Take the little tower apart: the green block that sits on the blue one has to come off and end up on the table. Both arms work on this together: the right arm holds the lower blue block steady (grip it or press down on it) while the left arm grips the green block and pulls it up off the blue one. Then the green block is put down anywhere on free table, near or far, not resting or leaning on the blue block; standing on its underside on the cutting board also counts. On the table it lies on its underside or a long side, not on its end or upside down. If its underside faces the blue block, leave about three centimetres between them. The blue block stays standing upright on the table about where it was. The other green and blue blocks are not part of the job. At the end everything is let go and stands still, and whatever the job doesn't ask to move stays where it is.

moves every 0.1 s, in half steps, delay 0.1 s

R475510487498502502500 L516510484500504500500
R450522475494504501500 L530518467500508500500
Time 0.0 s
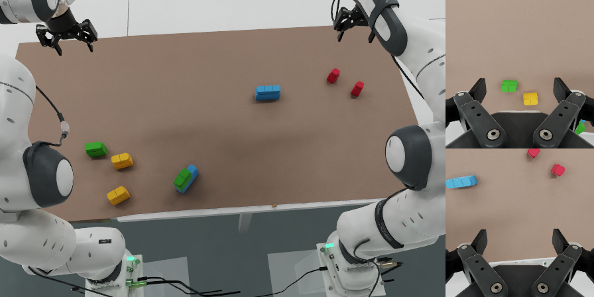C565 R595703428498600493600501493088e602649315 L389703420496600500599504516087e400650301

R445524472494506501500 L532520465502508500500
R430530462492508503500 L539520452504512498500
R422530456491510505500 L542520440504514498500
R415532449489510507500 L547524431504516498500
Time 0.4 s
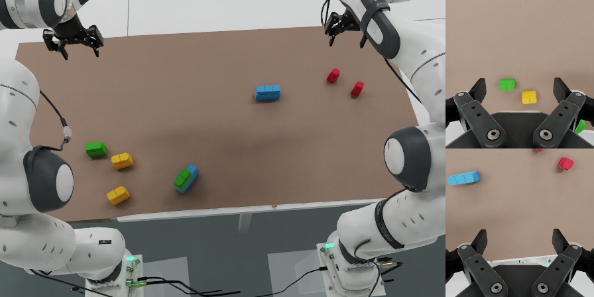C565 R585708424498599488599501490088e601649315 L395707415496600499599504511087e401650297

R434522455491508505500 L538518444504512498500
R435522453491508505500 L540520442506514497500
R431522449491510505500 L542522442506514497500
R420526441491512507500 L549526435507516495500
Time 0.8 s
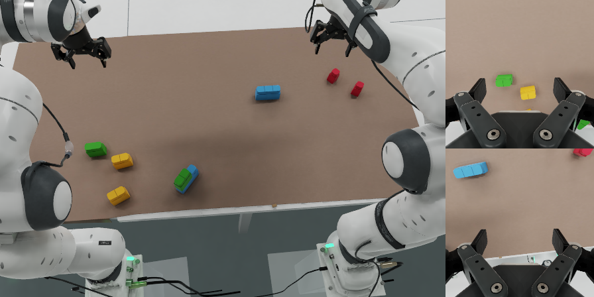C565 R575712420496599484599501486088e600649314 L400710409496600500600504505087e402649289

R433520447493510505500 L542522444504514496500
R431522447493510505500 L542522442504514496500
R429524446493510505500 L544522440504514496500
R419528443491512507500 L551526437507516495500
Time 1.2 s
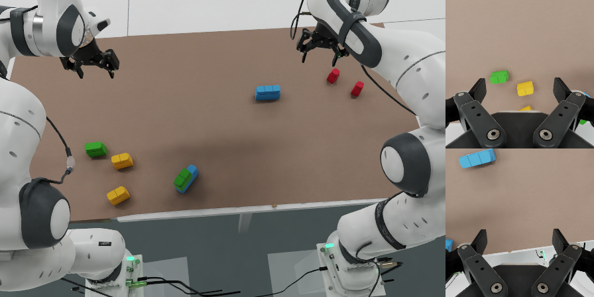C565 R565716414495598479598502483088e599649313 L406714402496600501600504499087e403648282

R435522453493510505500 L542522446507514495500
R432524455493510505500 L540522444507514495500
R428524454493510505500 L542522440507514495500
R419530451493512507500 L549526437507516495500
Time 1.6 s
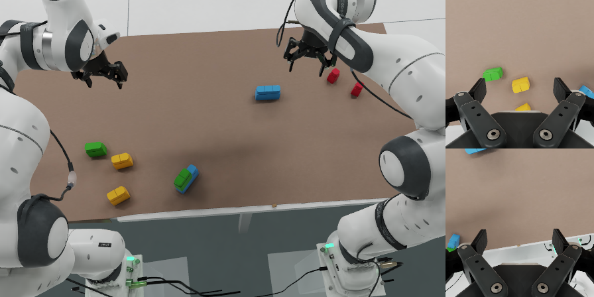C565 R557719409493596475598502479088e598649313 L411717397497600501600503494087e403649276

R434524461495510506500 L540520446504514496500
R432526459495510506500 L540520444506514497500
R426526458493512505500 L542522442506514497500
R416530453491512507500 L549526437507516495500
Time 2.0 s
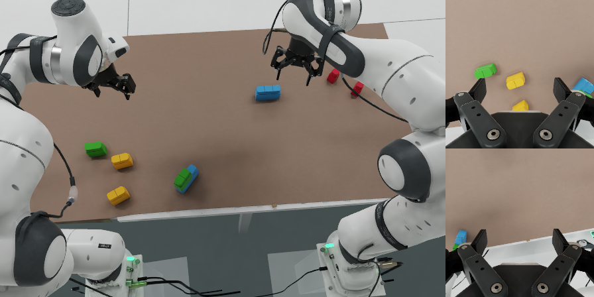C565 R546724403490595471597502475088e597649312 L418721389497600502599503487087e403649269

R432526461493510505500 L540520446507512495500
R430528462493510505500 L540520444507514495500
R426532462493512505500 L540520444507514495500
R414536459491512507500 L547526439507516495500
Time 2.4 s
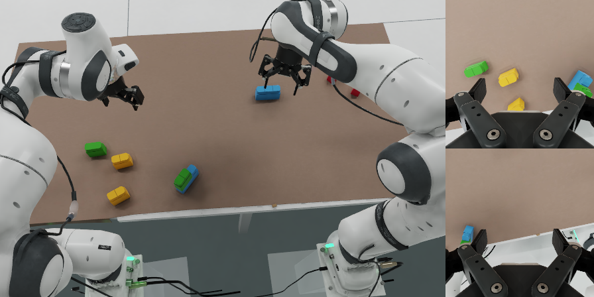C565 R538727398488594468596502471088e596649312 L423724384498600503598502482087e402650264

R429530466491510505500 L538520448506514497500
R427532466491510505500 L540520446506514497500
R423532466491512505500 L540522444507514495500
R414534461489512507500 L547524439507516495500
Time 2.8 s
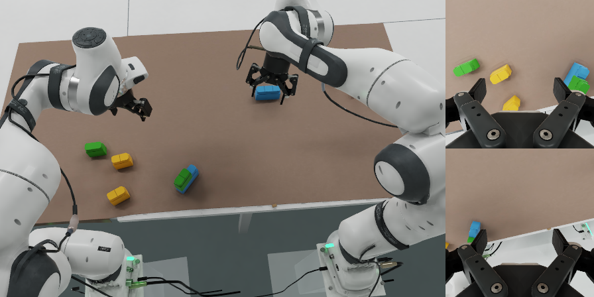C565 R528732393486592464595502468088e594650313 L429727377499600503597502476087e402652258

R429528466491510505500 L535520449507512495500
R427530466491510505500 L538520448507514495500
R423530464491512505500 L540520446507514495500
R414534459489512507500 L546524440507516495500
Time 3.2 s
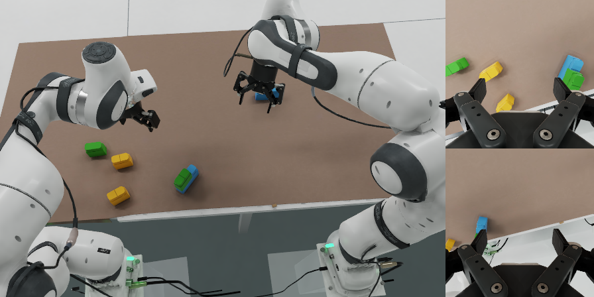C565 R517736387483590460593502463088e592651316 L436731370500600504595501469087e400654253

R431528467491510505500 L535520449506512497500
R429530466491510505500 L536520447506514497500
R423530464489512505500 L538522446507514495500
R414534459489514507500 L544526440507516495500
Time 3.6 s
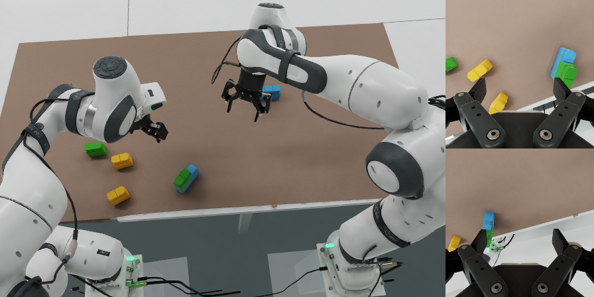C565 R507741382480588457592501460088e590652318 L442735363500600504593501463087e398655249

R429528466491510505500 L533520451507512495500
R427530464491510505500 L533522451507512495500
R425532464489512505500 L535524449507512495500
R414534459489514505500 L542530444507514495500
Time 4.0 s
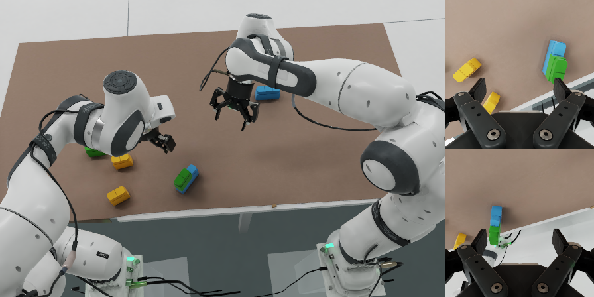C565 R498745377477586454590500456088e587653320 L447739357501600504591501458087e396657246

R431530467491512505500 L533524455507512495500
R429534464491510505500 L533528455507512495500
R430538462491510505500 L533532455507510495500
R422544458491510505500 L537540452507510495500
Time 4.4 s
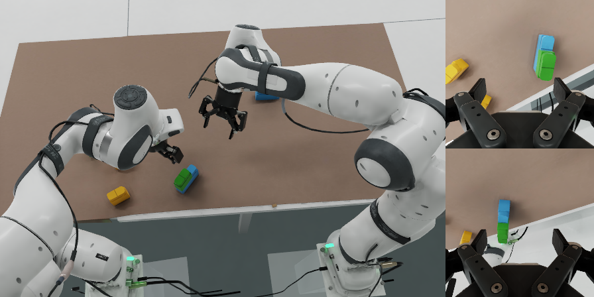C565 R488750372474584452588500453088e584655323 L453744351502600505588500452087e394658244

R435536465492508503500 L528532459507508495500
R435544465494506503500 L528536463507504495500
R437546465496506504500 L526540466507500495500
R437546467498506504500 L525542468506498497500
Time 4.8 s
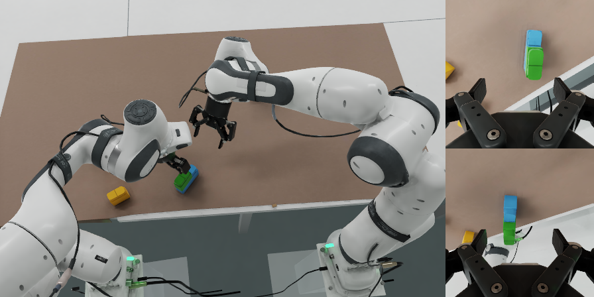C565 R480757368474583450588499452088e581657326 L458750346503600505586500449087e393659243

R445548468498506504500 L521544472506498497500
R455544471 L518538480504496496500
R464538476 L514534485504496496500
R472532481 L511528491502496496500
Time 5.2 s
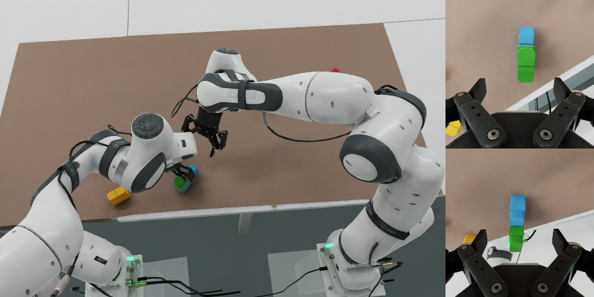C565 R475763364473582450588499452088e578659328 L460755344503600507586501448087e393659243

R477520486 L511520493
R481516488 L511520495
R483514488 L512518497
R483516486 L512520497
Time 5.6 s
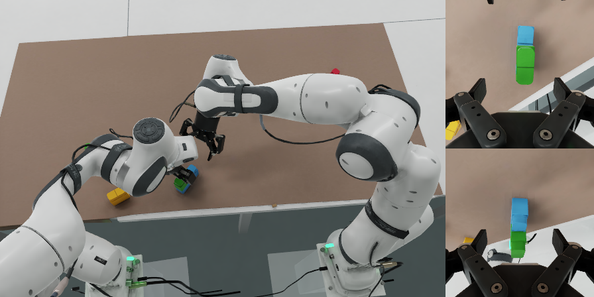C565 R474767363473582450587499451088e577660329 L460758344503600507586501448087e394658243

R483518486 L512522497
R483518486 L511520495
R483516486 L511518495
R485512488 L511514495
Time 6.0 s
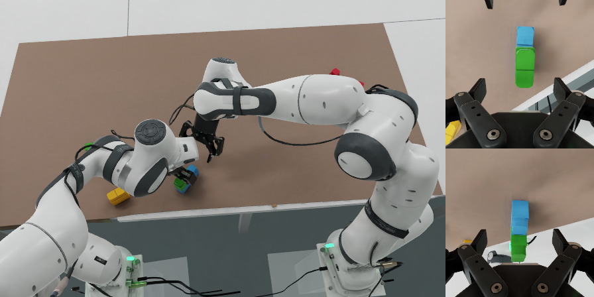C565 R473769363473582450587499451088e576660330 L460760344503600507586501448087e394658244

R485508490 L510510497
R487504491 L508508497
R487502491 L509506495
R487500491 L509506495
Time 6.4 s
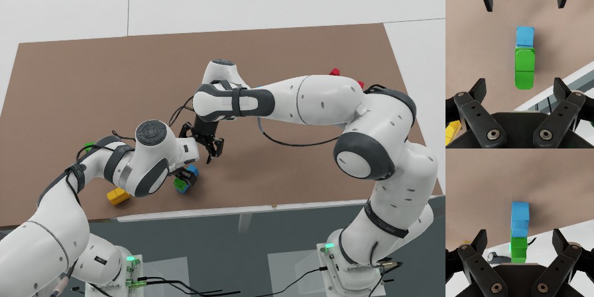C565 R473770362473582450587499451088e576660330 L460761344503600507586501448087e394658245

R487500493 L509504495
R491500493 L506504497
R494500495 L504502498
hold
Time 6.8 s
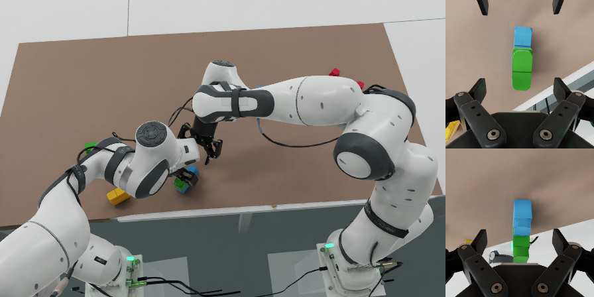C565 R472770361471582450587500450088e576660330 L461761344504600507586500450087e394658245

hold
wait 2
R497516492 L500518502502500498500
R490534481498500502500 L502536504506500497500
R485552470494500503500 L503554506509502495500
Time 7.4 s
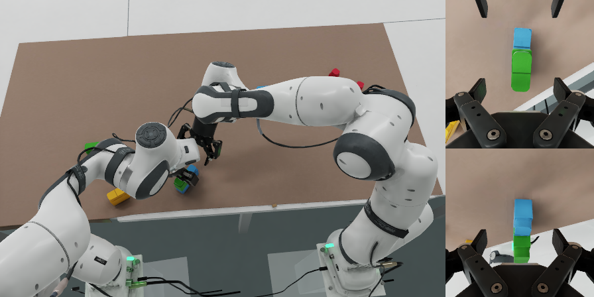C565 R471771361471582450586500449088e575661330 L462763344505599509587500450087e395657245

R480566464492500503500 L503566506511504495500
R481564468493500505500 L504562504509504495500
R483556474496500504500 L504554504506504497500
R486538482 L502538502
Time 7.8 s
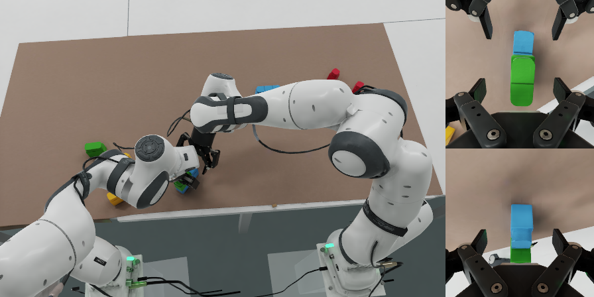C565 R469780355469580448585499448088e573663332 L462771345508599515587500450087e395656247

R489522489 L504524502
R492510495 L504514500
R496502500 L504506500
R496500500 L504504500
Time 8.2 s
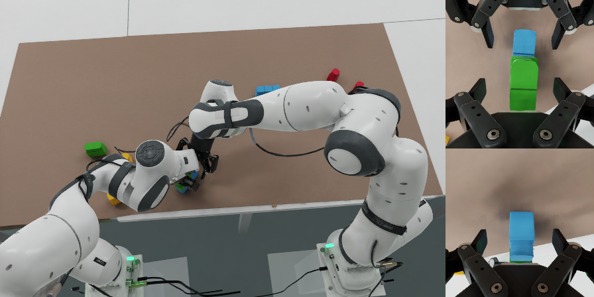C565 R468783354469579448585498447088e572664334 L462774345509598515586500450087e396655250

hold
R496502500500496504460 L502502500500504500460
R496502500500498504460 L502504500500504500460
R498504500500498502460 L502504500500504500460
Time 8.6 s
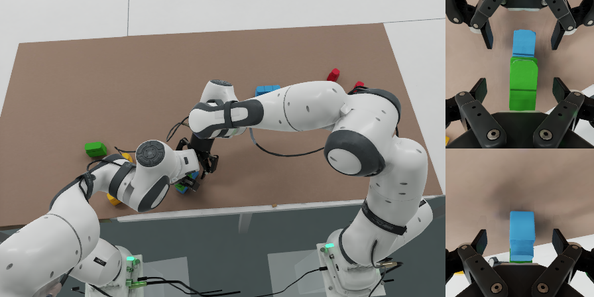C565 R468783354469579447586500448072e572664334 L462774345509598516586500450069e397655250

R498504500500500500460 L502504500498502500460
R498504500500500500460 L500502500498502500460
R498502500500500500460 L500500500500502500460
R498502500500500500465 L500500502500502500468
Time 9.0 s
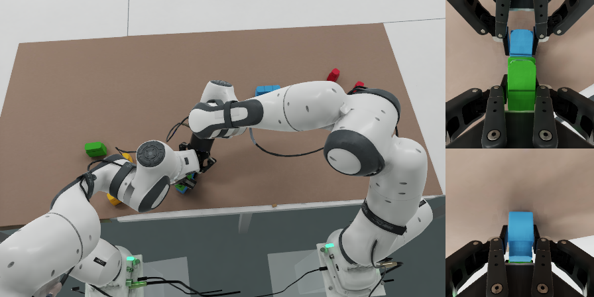C565 R468783354468579447586500448031e572664334 L463775345509598515586500449031e397655250

R500500500500500500470 L500500502500502500468
R500500500500500500470 L500492502500500500468
R500500500500500500470 L500484502
L500470502
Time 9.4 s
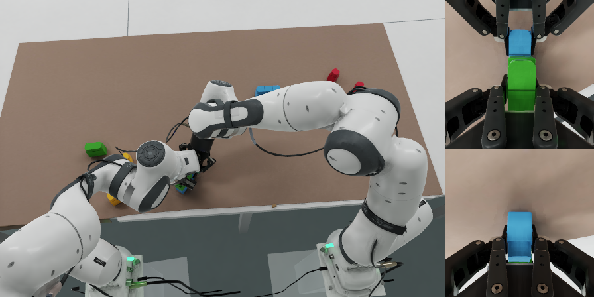C565 R468783354468579447586500448031e572664334 L463775345509598515586500449031e397655250

L500456502
L500456502e492518461
L500448502e491522455
L498446502
L498448502
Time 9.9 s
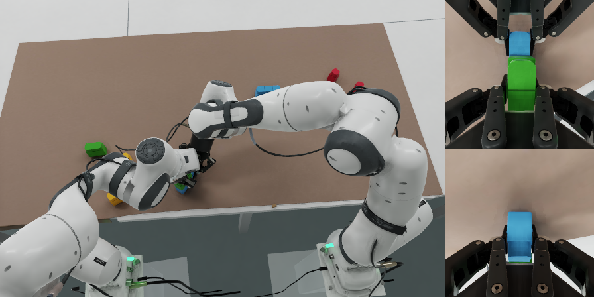C565 R467783353469579447586500449031e572664334 L463772345509599514586499448031e396656249

L498450502
L496458504
L492462501
L490464501
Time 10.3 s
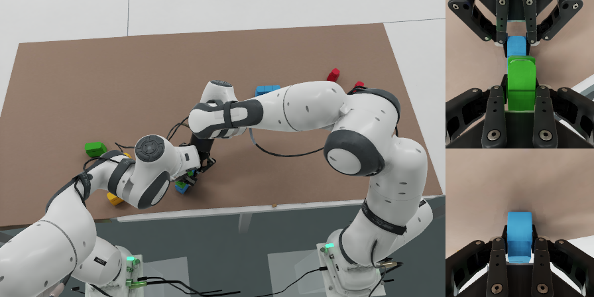C565 R467783354468579447586500448031e572664334 L464768345510598515585499448031e395657246

L488462501
L486466503
L486470503
L484474502
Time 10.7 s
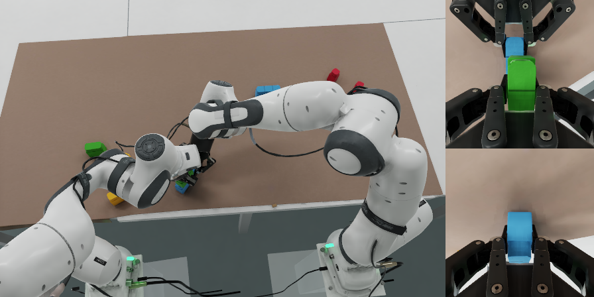C565 R467783354468579447586500448031e572664334 L465766345510598515585499448031e395657245

L484478502
L484478502
L484478502
L486480503
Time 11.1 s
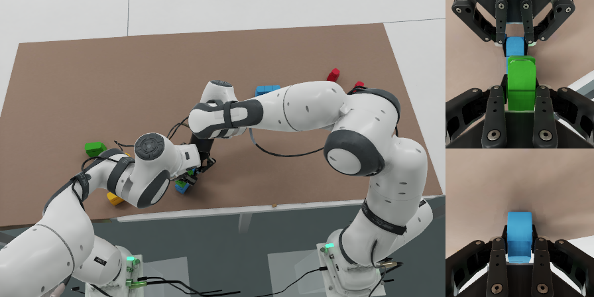C565 R467783354468579447586500448031e572664334 L464765345509599514586499449031e394658243

L488486503
L492492503
L496500502
L498504502
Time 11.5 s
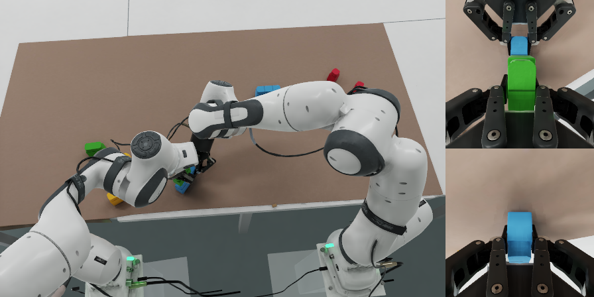C565 R467783354468579447586500448031e572664334 L463763345509598515586500449031e394659241

L498506502
L498506502
L498506502
L498506502
L498506502
L500506502
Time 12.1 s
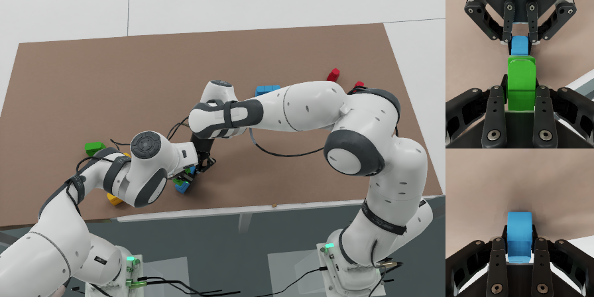C565 R467783354468579447586500448031e572664334 L462763345509598515586500449031e394660241

L502504500
L502504500
L504504500
L504502502
L504502502
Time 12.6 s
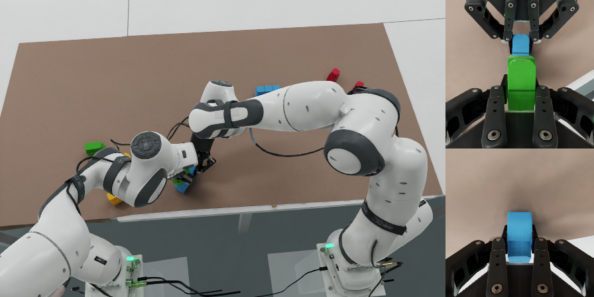C565 R467783354468579447586500448031e572664334 L462764345508599515586500449031e394659241

L504500502
L504498502
L504498502
L504498500
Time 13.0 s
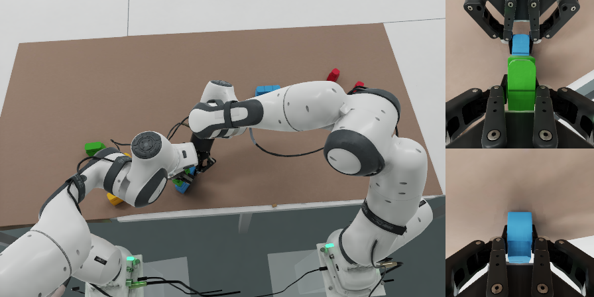C565 R467783354468579447586500448031e572664334 L462764345509598515586500449031e394659242

hold
hold
hold
R500500500498498500540 L485498512
R500500500498498500540 L465498527
